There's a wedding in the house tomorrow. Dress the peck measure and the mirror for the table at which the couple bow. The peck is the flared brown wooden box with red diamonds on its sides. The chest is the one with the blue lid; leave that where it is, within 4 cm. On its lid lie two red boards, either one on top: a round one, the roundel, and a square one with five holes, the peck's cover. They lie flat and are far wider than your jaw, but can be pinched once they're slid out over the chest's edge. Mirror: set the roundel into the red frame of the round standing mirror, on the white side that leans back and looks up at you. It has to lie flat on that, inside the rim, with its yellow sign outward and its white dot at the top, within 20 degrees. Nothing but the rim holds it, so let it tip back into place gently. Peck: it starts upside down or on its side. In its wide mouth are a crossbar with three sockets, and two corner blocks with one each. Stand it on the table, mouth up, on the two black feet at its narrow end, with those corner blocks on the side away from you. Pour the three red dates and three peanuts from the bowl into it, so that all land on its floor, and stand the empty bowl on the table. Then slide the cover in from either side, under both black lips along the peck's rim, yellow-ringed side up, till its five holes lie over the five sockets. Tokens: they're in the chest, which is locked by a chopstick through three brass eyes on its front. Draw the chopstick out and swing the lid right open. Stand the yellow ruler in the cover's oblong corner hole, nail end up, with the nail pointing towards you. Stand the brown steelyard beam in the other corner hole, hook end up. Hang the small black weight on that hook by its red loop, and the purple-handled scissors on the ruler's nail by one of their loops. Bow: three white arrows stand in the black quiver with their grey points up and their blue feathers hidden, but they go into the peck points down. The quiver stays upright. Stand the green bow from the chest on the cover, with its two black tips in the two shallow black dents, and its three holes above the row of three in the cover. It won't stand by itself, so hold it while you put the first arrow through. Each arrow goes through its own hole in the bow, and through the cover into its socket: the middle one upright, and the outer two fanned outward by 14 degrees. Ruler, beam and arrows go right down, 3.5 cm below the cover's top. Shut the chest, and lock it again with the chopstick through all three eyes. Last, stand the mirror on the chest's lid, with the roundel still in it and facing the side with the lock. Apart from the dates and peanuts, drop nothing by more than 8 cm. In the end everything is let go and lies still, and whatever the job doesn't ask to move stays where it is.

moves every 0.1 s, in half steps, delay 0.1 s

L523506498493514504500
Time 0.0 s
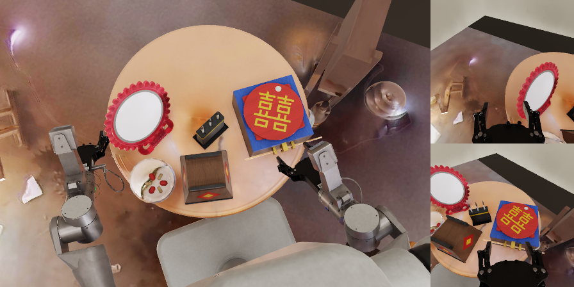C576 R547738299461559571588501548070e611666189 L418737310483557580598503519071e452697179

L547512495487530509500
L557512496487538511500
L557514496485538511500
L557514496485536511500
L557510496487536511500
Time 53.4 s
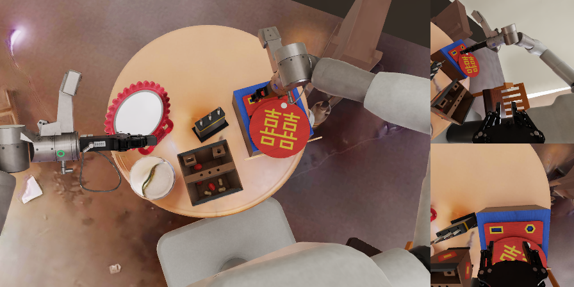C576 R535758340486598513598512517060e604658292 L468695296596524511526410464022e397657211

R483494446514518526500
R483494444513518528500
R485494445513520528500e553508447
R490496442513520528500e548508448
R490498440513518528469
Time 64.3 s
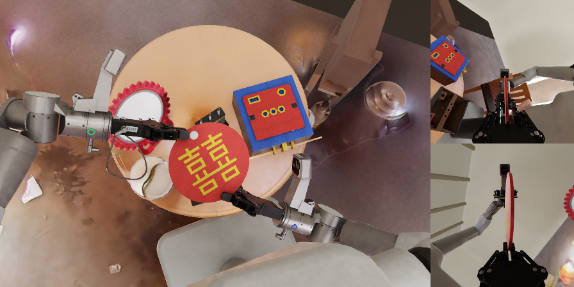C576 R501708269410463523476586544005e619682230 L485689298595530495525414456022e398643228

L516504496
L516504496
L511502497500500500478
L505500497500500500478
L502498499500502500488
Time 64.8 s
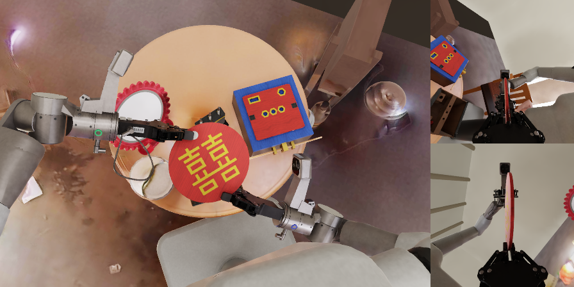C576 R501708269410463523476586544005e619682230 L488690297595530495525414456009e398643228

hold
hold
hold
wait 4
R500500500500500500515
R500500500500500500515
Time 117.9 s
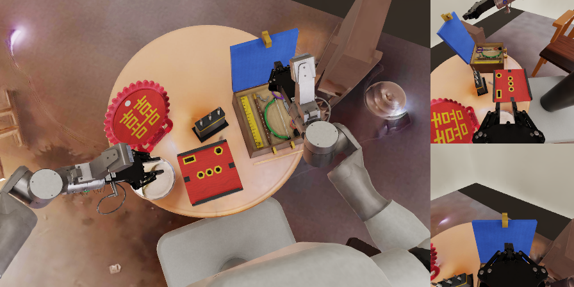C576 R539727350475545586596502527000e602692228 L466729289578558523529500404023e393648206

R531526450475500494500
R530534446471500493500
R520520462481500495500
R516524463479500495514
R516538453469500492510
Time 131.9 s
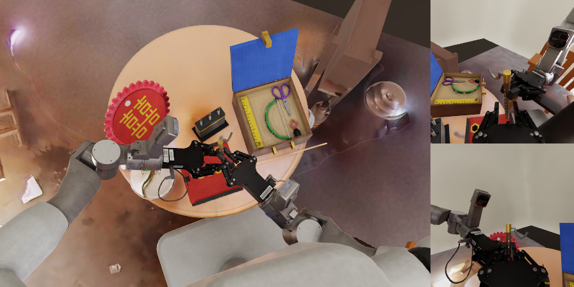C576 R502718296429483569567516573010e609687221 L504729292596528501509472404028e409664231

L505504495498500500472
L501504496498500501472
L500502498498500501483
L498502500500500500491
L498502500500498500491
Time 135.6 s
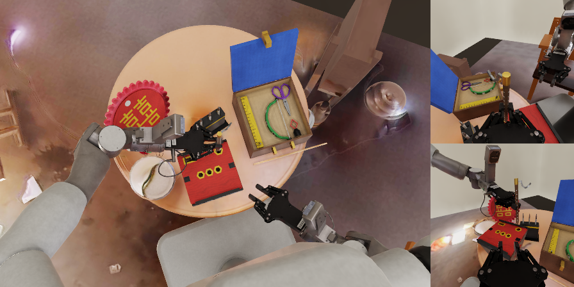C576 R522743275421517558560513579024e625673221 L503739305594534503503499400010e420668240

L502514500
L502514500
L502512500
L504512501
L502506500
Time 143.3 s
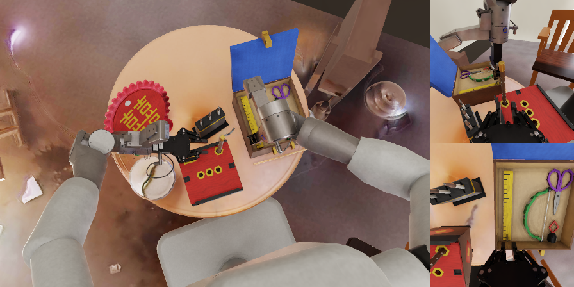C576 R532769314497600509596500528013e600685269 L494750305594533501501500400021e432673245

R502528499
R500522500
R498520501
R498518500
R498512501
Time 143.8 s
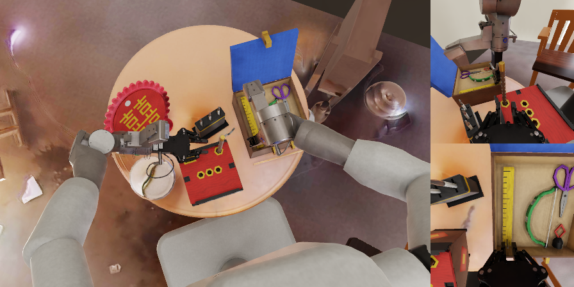C576 R532775314498600509596500528013e599686269 L494750305594533501501500400021e432673245

R500512502
R500512502
R500512502
R498508501
R498504501500500500495
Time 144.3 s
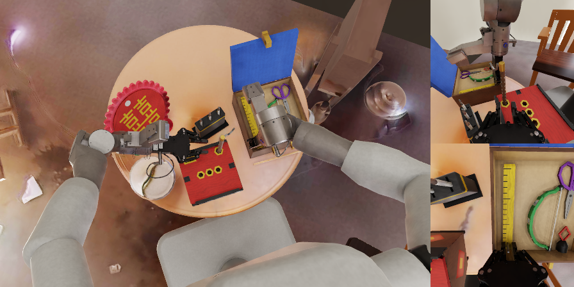C576 R532778314498600509596500527012e598686269 L494750305594533501501500400021e432673245

R498504500498500500495e498496510
R498504500500500500490e499494510
R501500502500500500494
hold
hold
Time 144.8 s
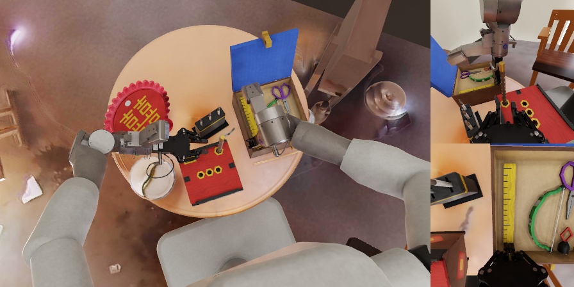C576 R532779314498600508596500527003e598685270 L494750305594533501501500400021e430673243

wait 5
R500474500 L495484497501486494500
R498446500 L489470493503470486500
R495430503 L483470479502468482500
R494430499501500504497 L489474477503468480500
R490438483498510516497 L495482480501468482500
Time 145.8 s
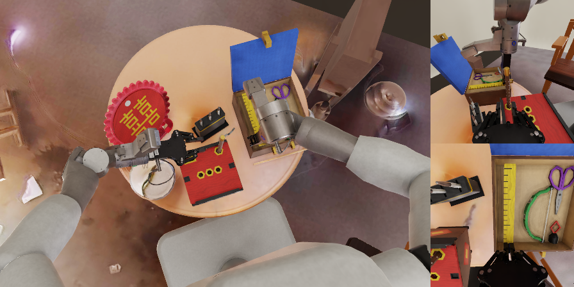C576 R532767313497600508596500527004e602683270 L491744306594522525525503403021e418671235

R484446467496520526497 L495486480501468482500
R483450461494522532497 L496490484501466482500
R478448464494522532497e558470482 L496494484501466482500
R479446470493522529497e551468486 L498496485501466482500
R476444473493520529497 L498496485502466482500e504534445
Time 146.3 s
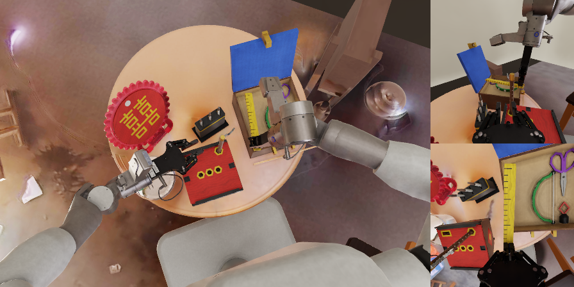C576 R526754306473596505596527507004e613678265 L489741304584507554554499416021e413674223

R472442481494522532497 L500498485501468482500e510538443
R471442482492522531497 L499496489501466480500
R467442483492522531497 L499494489501464480500
R464440487493522529497 L503494488501466482500
R462442486490522531497 L507488487501466482500
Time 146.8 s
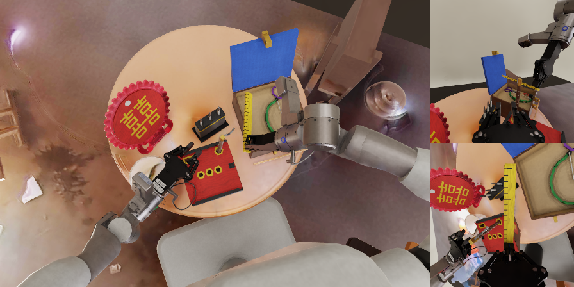C576 R517739302448585507584552486004e621674259 L487739303563494577577491436021e416681212

R461442490492522531497 L505484489502466482500e531538444
R461448492492522531497 L506480485501466480500e536538439
R457450491490520531497e495524453 L500478485501464480500
R455454491490522531497e485536447 L504468484501464482500
R451456490490522532497 L504462484501464482500
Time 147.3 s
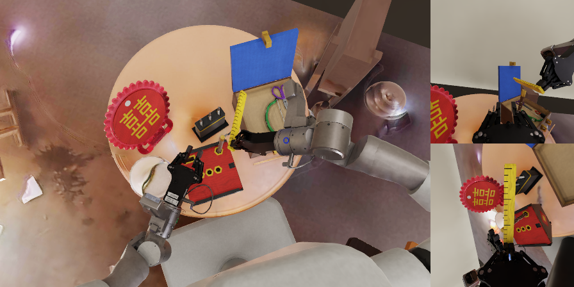C576 R508726301430571512565569469004e623675252 L487734301538485591590481460021e422688202

R452464488488522532497 L505476489501480488500
R452468488488522530497 L506494493500494494500e519510474
R448474485488522530497e462542431 Le511506480
R449480483488522530497e454544422
R451490481488522530497
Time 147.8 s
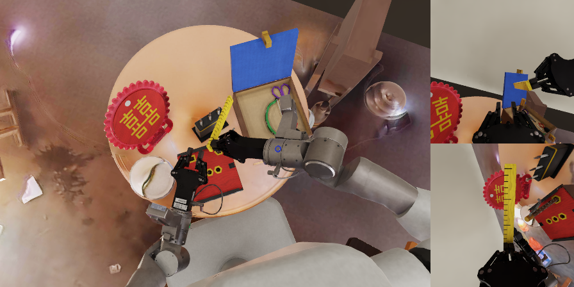C576 R494717298416549523533580450004e616684239 L487730300525482595592475471021e427691195

R461502484490520524497
R469506484491514518497 L504500499
R477508486492510515497
R482510489493510511497e471512460
R484510490496508509497e473510460 Le508504485
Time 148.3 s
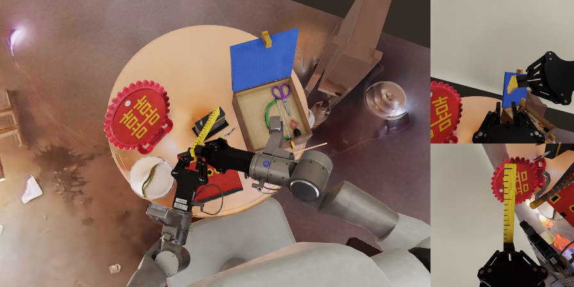C576 R487717295412537530514581443004e610688228 L487730300525482595592475471021e427692195

R485506492496506509497 Le508504484
R491506494497506505497
R489506493497506505497
R489506493497504505497
R489506493497504505497
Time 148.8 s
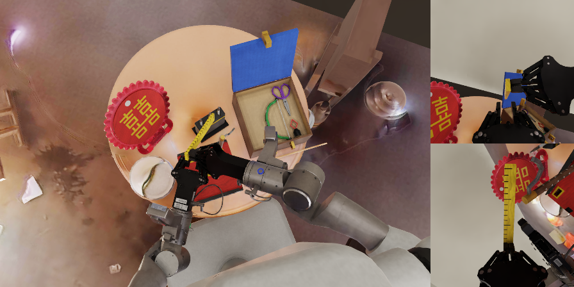C576 R483719294412532534505580440004e605690222 L488730300525482595592475471021e428692193

R495502497
R499502498 Le504502491
Le504502491
hold
hold
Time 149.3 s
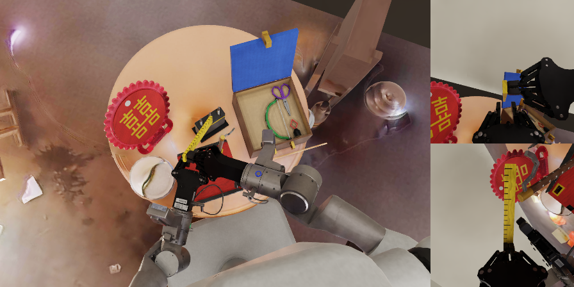C576 R483719293411531535503579439004e605690221 L488730300525482595592475471021e429692192

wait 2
L502498515
L504498526498498500500
L502496525
L500496523498498500500
L501498521
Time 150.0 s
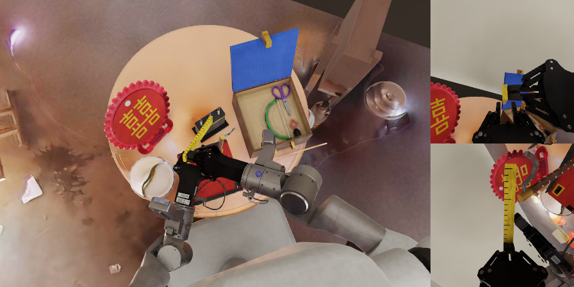C576 R483719293411531535503579439004e605690221 L489730303524484596592474472021e430693194

L501494519e512506501
L499498512e514506495
L495502511
L499502512
L502498515
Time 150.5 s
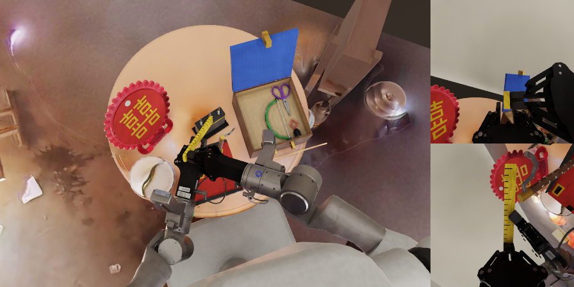C576 R483719293411531535503579439004e605690221 L489729307524484596592474472021e432694194

L500498515
L498500510500498500479
L497500505500498500479
L498500501500498500489
L500500500500500500494
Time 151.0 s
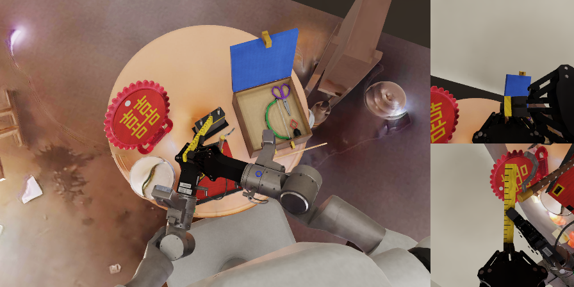C576 R483719293411531535503579439003e605690221 L490729309523484596593474473007e433694195

L500500500500500500494
L500500500500500500494
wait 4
R500500500500500500515
R500500500500500500515
R498500500500500500512
L504498499
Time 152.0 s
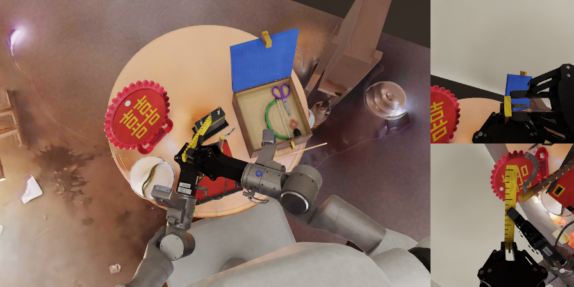C576 R483719294412530535503579439015e605690221 L489729309522484596593473474007e433694195

R499502498 L504498499
R499502496 L504498499
R499502496
R526498486502500500500
R554494474506500500500
R568494470506500500500 L496502501
R564512467513502499500 L490504491497502503494
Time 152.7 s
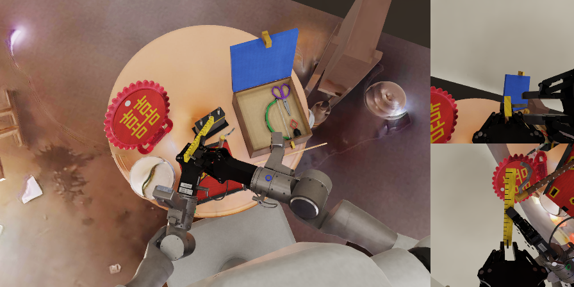C576 R491718291412529537502582442017e611684217 L490729309524484596592474472007e431694195

R562528466520502501500 L488508481494508507494
R562540460521502499500 L486510476494510509494
R561538456519504499500e525456457 L489508485493512513494
R556530448518506501500e518456453 L491506494492514515494
R555526446518508502500 L488502499492516515494
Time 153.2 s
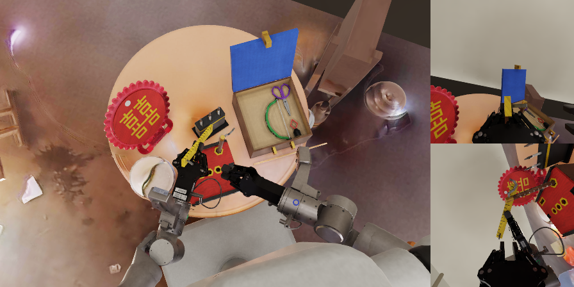C576 R505723282413518546498592461017e619674209 L489730305535491593591480464007e424690193

R545526437516512504500 L490504499492518516494
R532528430515514506500 L490502499492518516494
R521528427511512505500 L490502499492516516494
R512520453505508503500 L490500499496508509494
R505510481 L490502499493512513494e476480496
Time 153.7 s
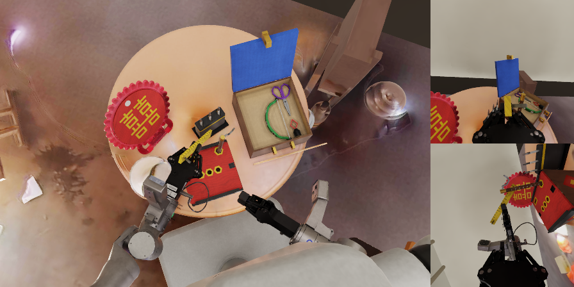C576 R513727269417508556492596474017e619668200 L488731304547502588587488453007e416684194

L493508496487522519494
L481502503488524524494
L481498503490524524494
L485500500488526524494
L485502500488526524494
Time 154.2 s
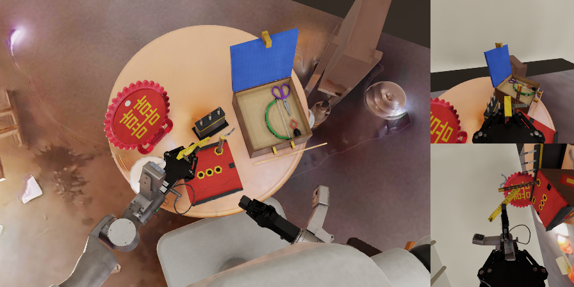C576 R513728268418507556491596474017e618668199 L488733302564523573576497435007e407675196

L485500502490524524494
L485502502488524524494
L487502501488526524494
L485500502490526524494
L485500502490526524494
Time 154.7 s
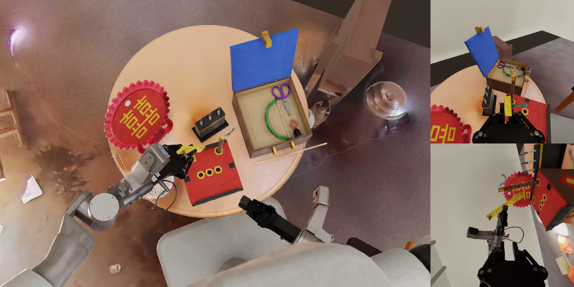C576 R513728268418507556491596474017e618668199 L486735301573545552557502418007e402668203

L486500505488524524494
L486500505488524524494
L488500505490526522494
L486502505490526524494
L486504505488524524494
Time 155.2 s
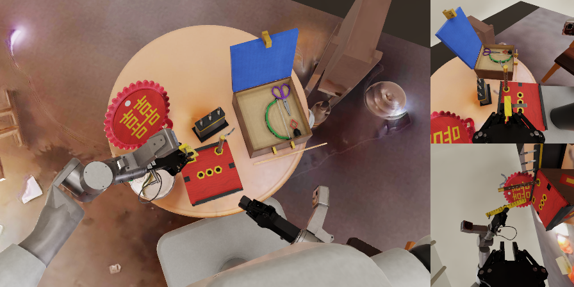C576 R513728268418507556491596474017e618668199 L484736299571565528535502406007e401664211

L492508508494514515494e509502529
L495514511499504506494e510510511
L497518503
L498516501
L498516500
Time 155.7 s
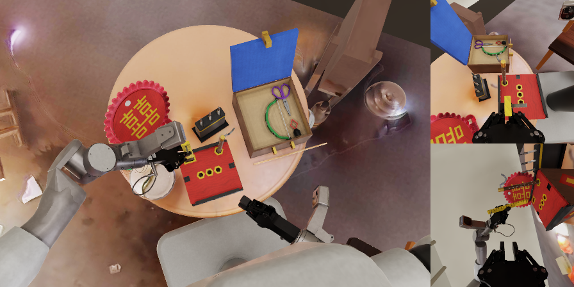C576 R513728268418507556491596474017e618668199 L483739300568570521529501404007e402664217

L498516500500500502494
L496516501
L498512501
L498508501
L498504501
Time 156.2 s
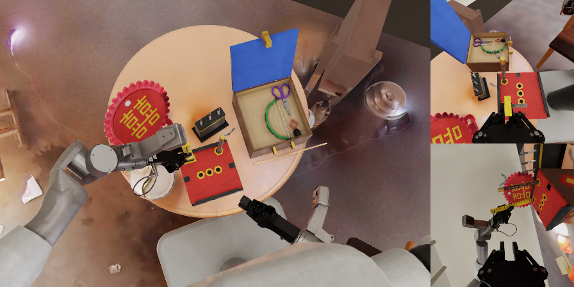C576 R513728268418507556491596474017e618668199 L483741300568570521528501404007e403665217

L498502501
L498502501
L498502501
L498502501
L498502501
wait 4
L498504500498502500507
L496508499
L498508500
L500510500
L502512499
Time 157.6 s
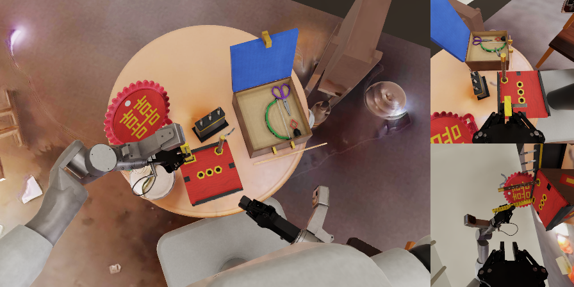C576 R513728268418507556491596474017e618668199 L482743300568571520528500404007e403665218

L502512499
L502508499
hold
hold
hold
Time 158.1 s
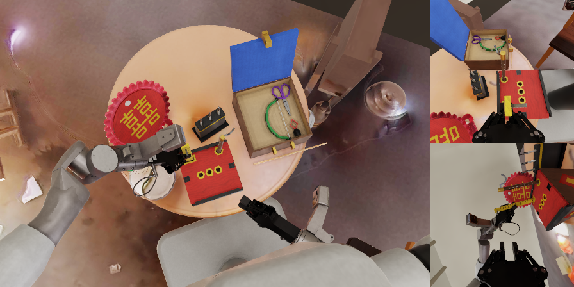C576 R513728268418507556491596474017e618668199 L482745300568571520528500404007e404666218

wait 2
L500504500
L500508500
L500514500
L500516500
L498518500
L498518500
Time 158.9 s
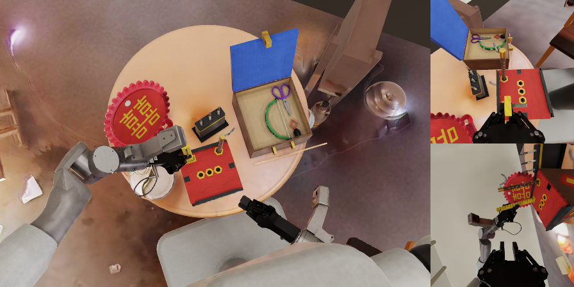C576 R513728268418507556491596474017e618668199 L482748300568570520528500404007e405667219

L500518500
L500516500
L500516500
L500516500
L500512500
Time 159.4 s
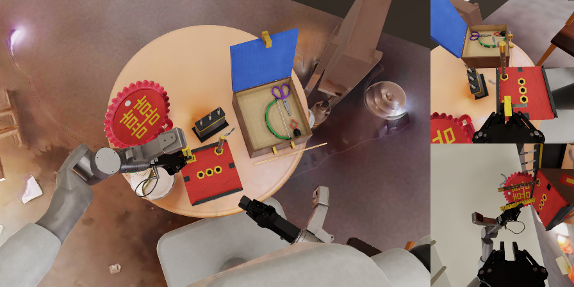C576 R513728268418507556491596474017e618668199 L482752300568571520528500404007e406668219

L500506500
hold
hold
hold
R509514523497490487500 L500500500500500502514
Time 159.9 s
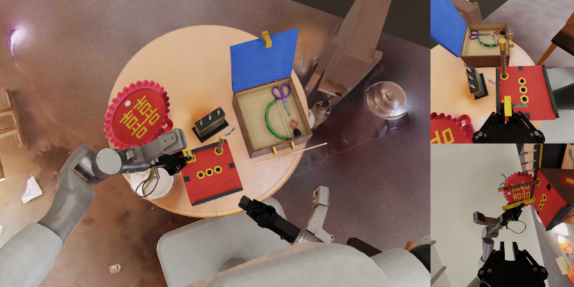C576 R513728268418507556491596474017e619668200 L482753300568571520528500404007e406669219

R519528546492480473500 L500500500500500502511
R525524564496476468500 L488484497500502500508
R524520562498476468500 L473468493
R524518560498476468500 L462460495
R524518562498476468500 L462458495
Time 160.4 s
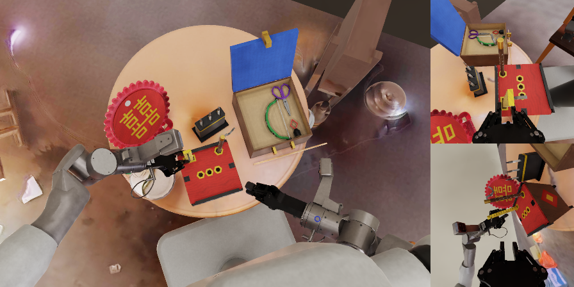C576 R519737279414535538522592467017e627667213 L478749298568571519527500404018e404667218

R522516561499476471500 L478474498
R522516561499476471500 L489488501
R522516559498476468505 L498496500
R524516560498476468505 L498496500
R524512560500474469508
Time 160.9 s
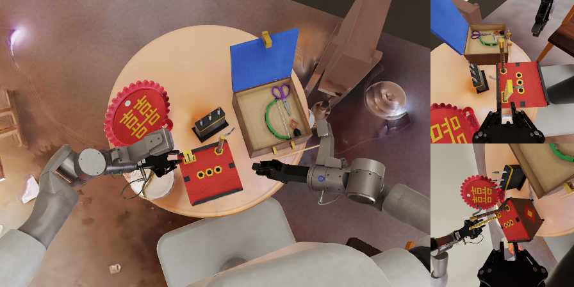C576 R524742290420557519550581470019e630669229 L475746298568571519527500404018e402664216

R522512559500476469505
R522512559499476471500e480520571
R523512557499476471500
R525510558499476471500
R524508553499476471500
